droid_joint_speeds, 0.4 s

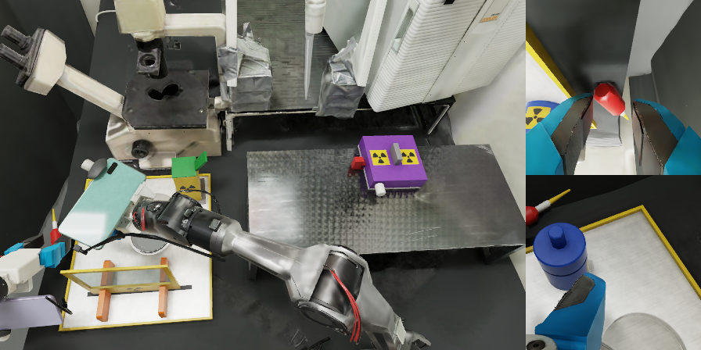R joints 58 119 -103 2 26 131, 363 265 92, 38 60 -70, 84 -54 -1, 53. L joints 45 77 -43 -37 39 28, 356 407 25, 62 -5 -78, 9 100 1, 40. Camera -3 10 856, 50 -12 -86, -14 -99 6

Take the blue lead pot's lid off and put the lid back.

[0.00, 0.00, -0.01, 0.00, 0.00, -0.01, 0.63, 0.04, 0.04, 0.09, -0.17, -0.08, 0.21, 0.73]
